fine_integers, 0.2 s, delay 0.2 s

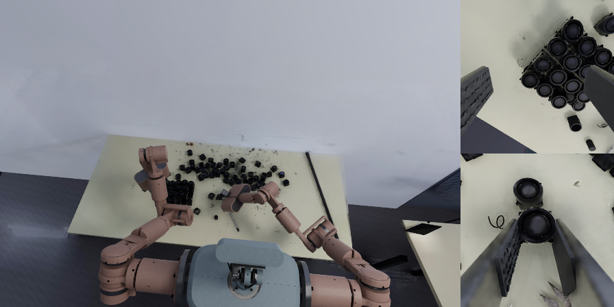R 443 114 43, 26 56 -79, 91 -43 0, 27. L 435 422 143, 3 2 -100, 68 -73 1, 82. Camera -89 40 1396, 51 3 -86, 9 -100 1
44306,11424,4291,-22607,-14357,-7811,2705,43482,42242,14298,-29152,-11501,-551,8200

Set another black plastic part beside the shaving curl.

44367,11405,3240,-22640,-14347,-7841,1800,43484,42242,14294,-29165,-11489,-533,8200
